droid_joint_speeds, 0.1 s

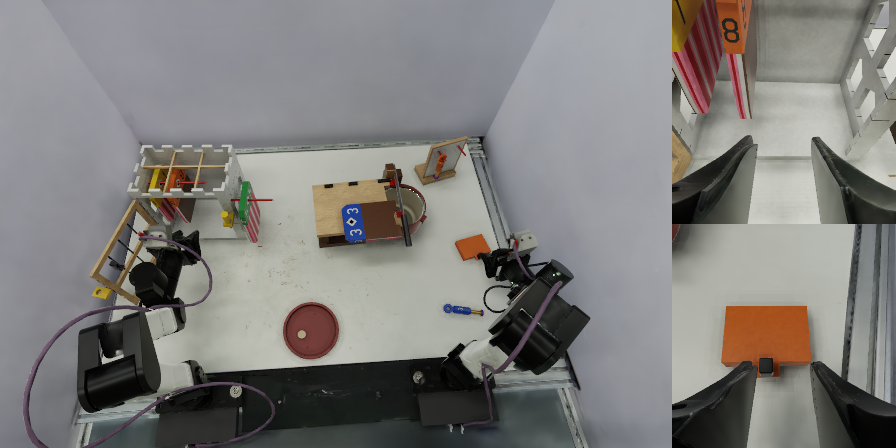R joints -52 90 26 27 -56 -34, 299 -473 69, 93 17 -32, 19 -98 4, 38. L joints 15 84 16 65 20 -4, 374 344 148, 99 -9 -4, -9 -99 8, 38. Camera -99 -21 995, 49 -3 -87, -7 -100 -1

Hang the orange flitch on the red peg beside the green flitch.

[0.00, -0.02, 0.02, -0.07, 0.01, -0.03, 0.57, 0.12, 0.42, 0.33, -0.02, -0.04, 0.10, 0.56]
